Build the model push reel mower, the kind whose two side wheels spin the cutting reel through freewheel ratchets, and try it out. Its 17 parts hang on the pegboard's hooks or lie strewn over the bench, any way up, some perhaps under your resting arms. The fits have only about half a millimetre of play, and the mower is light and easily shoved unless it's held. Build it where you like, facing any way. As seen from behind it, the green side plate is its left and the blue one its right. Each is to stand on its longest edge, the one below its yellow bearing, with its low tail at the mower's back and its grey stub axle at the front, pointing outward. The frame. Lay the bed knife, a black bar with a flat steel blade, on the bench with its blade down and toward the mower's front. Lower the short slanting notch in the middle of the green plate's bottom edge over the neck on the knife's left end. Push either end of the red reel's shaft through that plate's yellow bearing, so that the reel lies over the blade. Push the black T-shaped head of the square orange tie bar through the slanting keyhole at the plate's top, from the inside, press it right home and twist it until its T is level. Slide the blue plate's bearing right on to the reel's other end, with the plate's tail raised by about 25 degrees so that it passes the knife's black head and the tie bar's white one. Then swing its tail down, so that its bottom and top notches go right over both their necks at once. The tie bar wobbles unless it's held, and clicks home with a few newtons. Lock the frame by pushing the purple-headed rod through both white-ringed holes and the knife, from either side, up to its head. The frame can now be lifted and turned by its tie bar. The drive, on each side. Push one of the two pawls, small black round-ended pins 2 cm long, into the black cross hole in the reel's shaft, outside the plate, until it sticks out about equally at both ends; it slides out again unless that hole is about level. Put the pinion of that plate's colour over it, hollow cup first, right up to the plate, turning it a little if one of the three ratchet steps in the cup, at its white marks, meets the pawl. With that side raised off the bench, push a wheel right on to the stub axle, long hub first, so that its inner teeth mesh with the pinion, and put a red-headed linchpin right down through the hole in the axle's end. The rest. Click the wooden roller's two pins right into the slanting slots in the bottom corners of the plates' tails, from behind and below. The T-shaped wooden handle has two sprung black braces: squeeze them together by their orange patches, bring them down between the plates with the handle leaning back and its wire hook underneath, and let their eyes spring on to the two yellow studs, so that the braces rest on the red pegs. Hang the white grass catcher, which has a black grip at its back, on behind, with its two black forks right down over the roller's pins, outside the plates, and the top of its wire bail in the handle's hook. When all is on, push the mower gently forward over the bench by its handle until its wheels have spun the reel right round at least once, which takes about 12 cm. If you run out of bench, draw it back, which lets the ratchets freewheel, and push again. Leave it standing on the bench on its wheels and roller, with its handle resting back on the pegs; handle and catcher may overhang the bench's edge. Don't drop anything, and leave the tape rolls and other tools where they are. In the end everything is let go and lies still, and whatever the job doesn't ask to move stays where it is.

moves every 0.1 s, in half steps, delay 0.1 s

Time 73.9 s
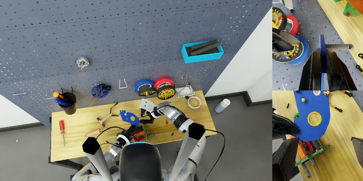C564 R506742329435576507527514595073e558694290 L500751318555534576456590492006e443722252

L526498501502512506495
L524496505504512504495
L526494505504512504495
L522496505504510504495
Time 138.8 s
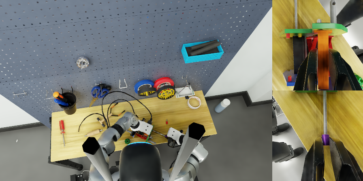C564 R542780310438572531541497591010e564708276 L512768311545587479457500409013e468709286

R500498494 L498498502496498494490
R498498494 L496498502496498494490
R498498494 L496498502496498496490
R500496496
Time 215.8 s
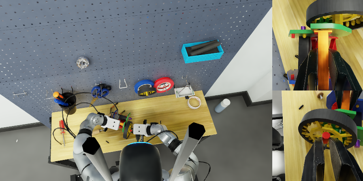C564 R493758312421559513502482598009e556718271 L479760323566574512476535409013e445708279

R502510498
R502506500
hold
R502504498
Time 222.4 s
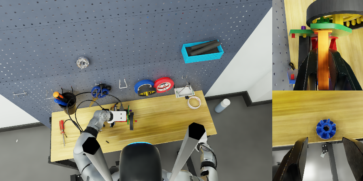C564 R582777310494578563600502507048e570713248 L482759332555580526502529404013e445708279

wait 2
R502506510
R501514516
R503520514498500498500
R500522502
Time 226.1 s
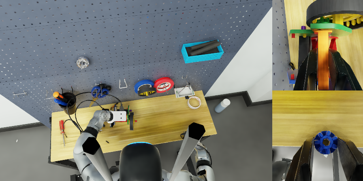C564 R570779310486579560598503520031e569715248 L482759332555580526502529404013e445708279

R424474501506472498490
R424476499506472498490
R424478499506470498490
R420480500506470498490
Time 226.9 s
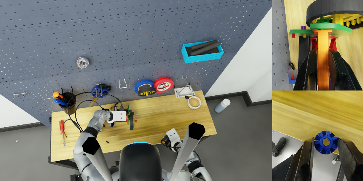C564 R541775306465578552585503552031e568715247 L482759332555580526502529404013e445708279

R420492504504470500490
R418494500504470500490
R418494500504470500490
R416496500504472500490
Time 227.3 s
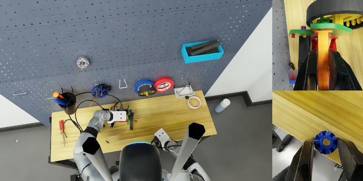C564 R526775306457578545575504566031e565718251 L482759332555580526502529404013e445708279

R418498500504472500490
R418500502504472500490
R420504498502472498490
R420506496502474498490
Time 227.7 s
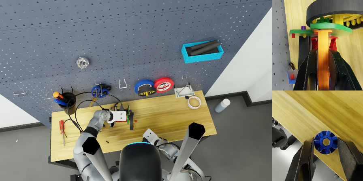C564 R511776305449578537562503578031e560721257 L482759332555580526502529404013e445708279

R422506496502476500490
R448502500502484500490
R458502502504486500490
R460500504504486500490
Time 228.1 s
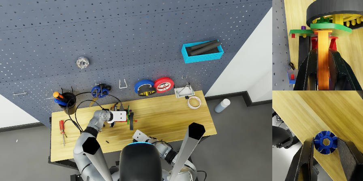C564 R499777303446579530552504585031e553723263 L482759332555580526502529404013e445708279

R456500506504486502490
R462498508504488502490
R468496509504490504490
R474494509506490502490
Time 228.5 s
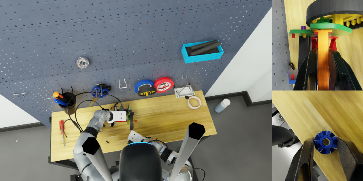C564 R493779303444579525546504589031e549724265 L482759332555580526502529404013e445708279

R474492509506492504490
R482490509506494504490
R487496511504498504490
R489500512506498504490
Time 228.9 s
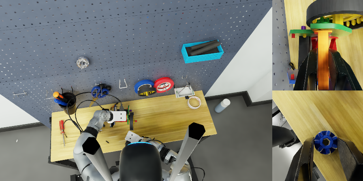C564 R490780302443579523542504590031e547724267 L482759332555580526502529404013e445708279

R491504514506498504490
R489500512506498504490
R494500510
R500500506
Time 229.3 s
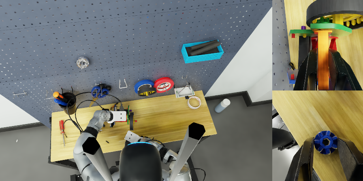C564 R489781303442578524542503591031e546724267 L482759332555580526502529404013e445708279

R500498504
R502498504
R502498504
R502498504
R502498504
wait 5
R500498502502500500514
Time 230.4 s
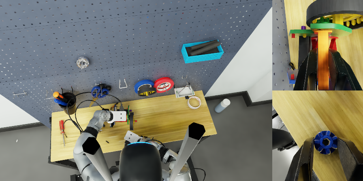C564 R489781303442578524542503591031e546724267 L482759332555580526502529404013e445708279

R500498502502500500513
R498498502500500502509
R494496500
R496498502
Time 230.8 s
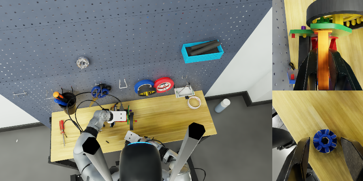C564 R489781303442578524542503591042e546724267 L482759332555580526502529404013e445708279

hold
R514478497
R531458489
R538438498504508508500
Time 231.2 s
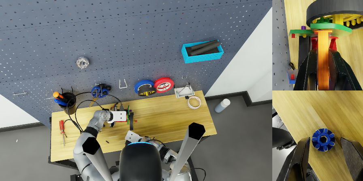C564 R491779303442578525541502591042e548723267 L482759332555580526502529404013e445708279

R538434512507516512500
R535440524509520512500
R535438532511522515500
R539438534511524517500
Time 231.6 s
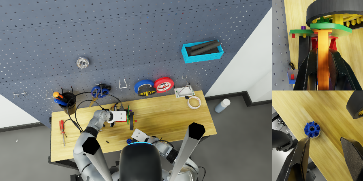C564 R498769305440573533549501587042e556722263 L482759332555580526502529404013e445708279

R539440534511524517500
R536438536513526517495
R540436538515528517495
R535444534513524517500
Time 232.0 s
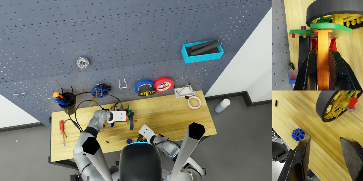C564 R505760311440566546561500579040e561720258 L482759332555580526502529404013e445708279

R538444536513524517500 L511486482496498500490
R542440538515528519500 L522470465492498500490
R535452530511522515500 L526472465490498498490
R537450534513526517500 L540478466488498495490
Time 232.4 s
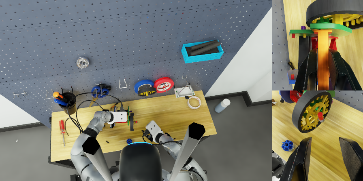C564 R511751316443556559572501569038e563719254 L483756329554581525502528404013e443707278

R542446538515530517500 L550486464486496497490
R548440544517534521500 L562500463484496497490
R548436548519534521500 L570512467486496497490
R535456534513524515500 L551516478490498498490
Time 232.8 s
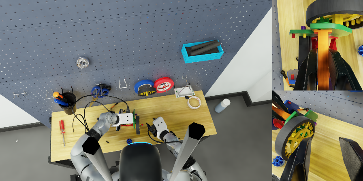C564 R518742323449545573583503556038e563720252 L492754324555581520505521402013e443708278

R534456536511524515500 L539522486492498502490
R538454542513526517500 L543528488494498502490
R534458538511524515500 L539528490494498502490
R538458542511524515500 L537530490
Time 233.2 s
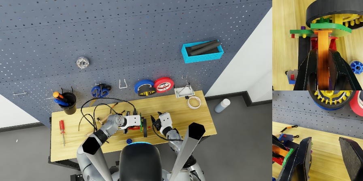C564 R523734330457534583590507544038e562721252 L501757321556581516506515401013e449711279

R538456546511524515500 L532534495496496504490
R536458546509524514500 L536532494
R534464538507522512500 L530526491
R529472531506518510500 L516522495
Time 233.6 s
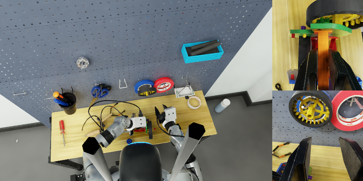C564 R529727338466525591594511532038e560722255 L508761320556581515508512401013e454713280

R525480525506514508500 L512518497500502504490
R521484521504512506500 L512516495
R519486519504510506500 L514512493
R515486517504508504500 L512510495
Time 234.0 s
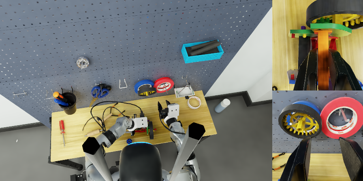C564 R532723342473521594596515525038e558722258 L509764320555582515509512401013e456714280

R513488513504508504500 L510508494
R510490510502506504500 L510506494
R508492506 L510510494
R504496504 L508516494
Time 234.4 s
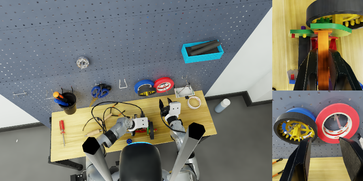C564 R534721344476519595596516521038e558722259 L509765320554583515509512401013e457714280

L508516494
L506512492
L506508492
L506506490
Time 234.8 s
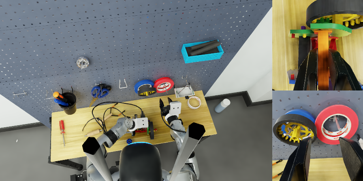C564 R534721345476519595596516521038e558722259 L509766321554582515509512401013e458715280

L506508490
L506506490
L506504492
L504504494
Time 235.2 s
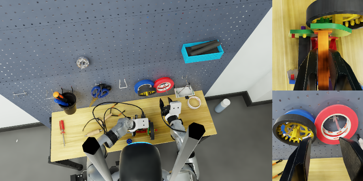C564 R534721345476519595596517521038e558722260 L510767320554583515508513401013e458715280

hold
hold
hold
hold
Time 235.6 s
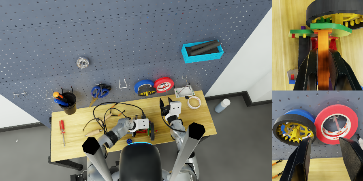C564 R534721345476519595596517521038e558722260 L510767320554583515507513401013e459715280

hold
L500500500498500500514
L500500500498500500513
L498500500498498500510
L494504500
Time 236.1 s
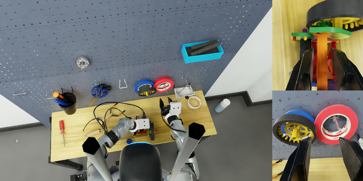C564 R534721345476519595596517521038e558722260 L511767319556582514506513401024e459715280

L494502500
L496502500
hold
L480478495
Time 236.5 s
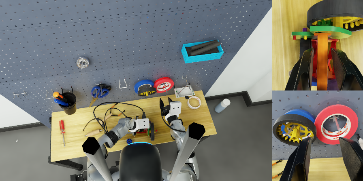C564 R534721345476519595596517521038e558722259 L511767320555582514507512401024e457715280

L466454490498500498500
R483506475502500500495 L462448488491494486500
R464512452502502500495 L475452485483490475500
R458510448 L482466489481490475500
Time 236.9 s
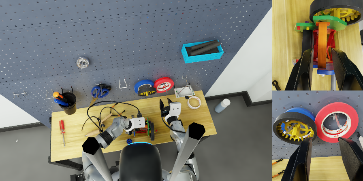C564 R532723341477520595596518519034e556723258 L504760318558580513511507401024e451714278

R447508486 L482466493483490473500
R439516517 L480468493481488471500
R443526527 L482470495483490473500
R450530538 L484468497483490473505
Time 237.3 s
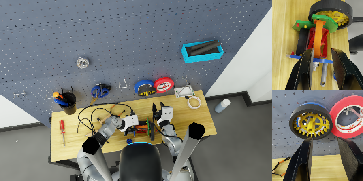C564 R523725342477518596596518520034e551725258 L501755317569572508518494402024e447713275

R454530550 L478468495481488473505
R458526550 L476474495481488475500
R475522527 L472468497481486471500
R488512507 L470464495477484467500
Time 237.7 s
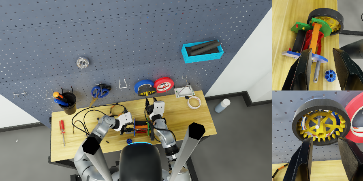C564 R517729349478519596597518519034e546725264 L497751316578562506522480405029e444713273

R492502500 L464458494474482465500
R492498500 L466456496474482463500
R494498500 L464458494474482463500
R496496500 L462458494472482463500
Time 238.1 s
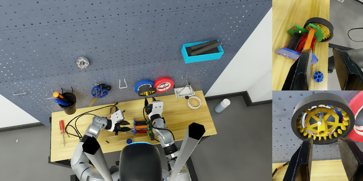C564 R516730349478519596597517519034e545725265 L492745315588548505526463411029e441713270

L460458494472480463500
L460458496472480463500
L460458494472480463500
L460458494474482463500
